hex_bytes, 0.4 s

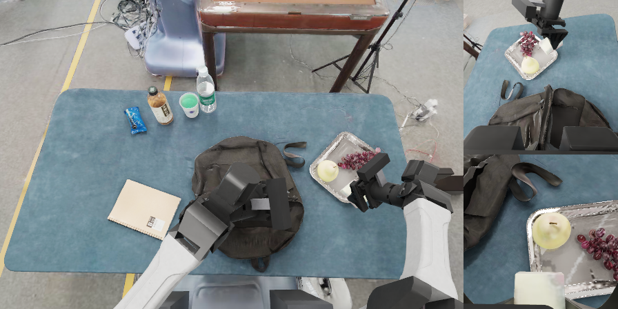R 401 772 186, -35 82 45, 79 0 61, 55. L 77 613 137, 72 65 27, 11 27 -96, 8. Camera 878, 0 92 38, 100 0 0

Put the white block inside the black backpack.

7E05C47A6743852888689800800800800800800F3F
